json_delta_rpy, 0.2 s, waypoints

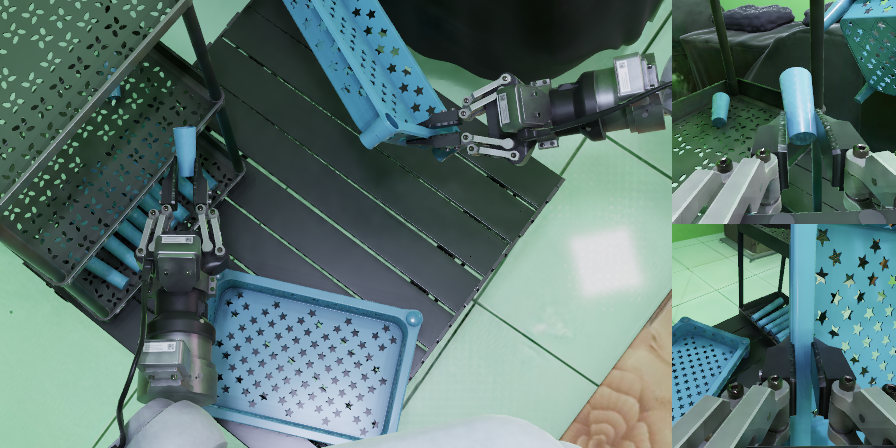R 410 -117 320, 13 92 -38, 99 -8 14, 12. L 421 122 322, 97 -16 -19, -16 -99 -1, 18. Camera 102 25 1334, 22 -4 -97, -19 -98 0

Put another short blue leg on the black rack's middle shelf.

{"right": {"grip": 0.00}, "left": {"position": {"x": 43.1, "y": 49.0, "z": 12.3}, "rotation": {"roll": 0.1, "pitch": 3.9, "yaw": 7.5}, "grip": 0.00}}
